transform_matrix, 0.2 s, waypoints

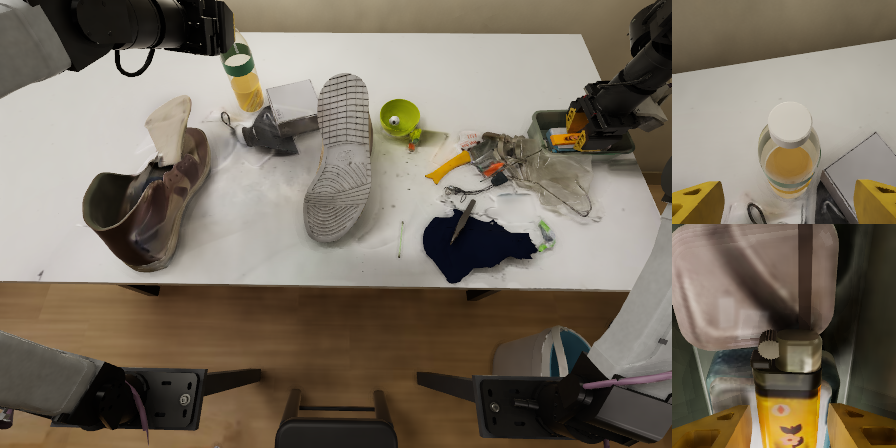R 460 -449 37, -1 2 -100, -100 -7 1, 33. L 509 209 221, 79 -15 -59, -18 -98 1, 58. Camera 57 2 542, 39 1 -92, 2 -100 -1
right matrix: 0.068 -0.998 -0.014 0.460 -0.998 -0.068 0.016 -0.449 -0.017 0.013 -1.000 0.037; gripper: 0.033
left matrix: 0.582 -0.177 0.794 0.509 -0.098 -0.984 -0.148 0.209 0.807 0.008 -0.590 0.221; gripper: 0.058

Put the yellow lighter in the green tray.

right matrix: 0.069 -0.998 -0.005 0.459 -0.998 -0.069 0.012 -0.450 -0.012 0.004 -1.000 0.047; gripper: 0.038
left matrix: 0.582 -0.178 0.794 0.509 -0.098 -0.984 -0.149 0.209 0.807 0.009 -0.590 0.221
